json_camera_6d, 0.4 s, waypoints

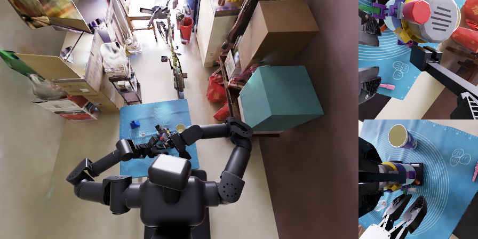R -57 148 1019, -19 13 97, -82 53 -23, 16. L -108 237 1143, 63 13 76, 55 62 -56, 34. Camera 1341, -1 -35 -94
{"right": {"position": [-0.057, 0.148, 1.019], "rotation": [0.543, 0.840, -0.004, -0.817, 0.527, -0.233], "gripper": 0.016}, "left": {"position": [-0.108, 0.237, 1.143], "rotation": [0.551, -0.770, -0.322, 0.546, 0.624, -0.559], "gripper": 0.034}}

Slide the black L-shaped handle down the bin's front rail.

{"right": {"position": [-0.057, 0.150, 1.029], "rotation": [0.549, 0.836, -0.008, -0.818, 0.536, -0.206], "gripper": 0.000}, "left": {"position": [-0.110, 0.238, 1.144], "rotation": [0.555, -0.769, -0.316, 0.548, 0.624, -0.557], "gripper": 0.035}}
